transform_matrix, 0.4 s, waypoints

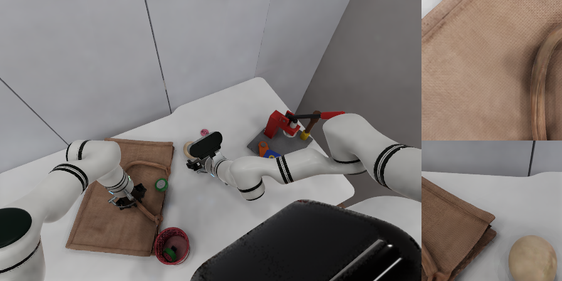R 449 -65 35, 66 9 -75, 14 -99 0, 59. L 400 172 36, 0 -1 -100, 26 -96 1, 11. Camera 103 65 776, 45 -23 -86, -46 -89 0
right matrix: 0.740 0.137 0.659 0.449 0.102 -0.991 0.092 -0.065 0.665 -0.001 -0.747 0.035; gripper: 0.059
left matrix: 0.965 0.263 0.005 0.400 0.263 -0.965 -0.005 0.172 0.003 0.006 -1.000 0.036; gripper: 0.011

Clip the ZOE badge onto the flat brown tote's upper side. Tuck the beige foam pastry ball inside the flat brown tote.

right matrix: 0.740 0.138 0.659 0.472 0.103 -0.990 0.092 -0.062 0.665 0.000 -0.747 0.030
left matrix: 0.966 0.257 0.007 0.399 0.257 -0.966 0.001 0.173 0.007 0.001 -1.000 0.034; gripper: 0.000
